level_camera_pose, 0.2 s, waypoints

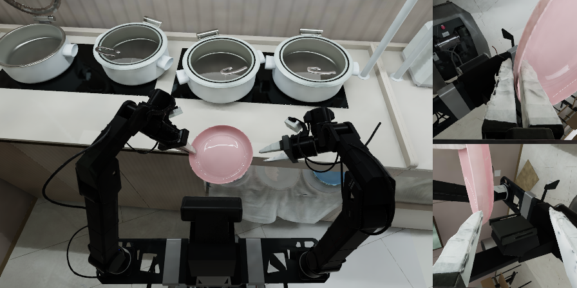R 144 672 369, -88 47 5, 48 88 7, 67. L -85 684 388, 60 80 -2, 78 -60 -17, 6. Camera 864, -1 85 52, 100 1 0
R536668342412547505548588507067 L479671347560580498578440483006

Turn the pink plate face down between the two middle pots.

L479671347560580498578440483000
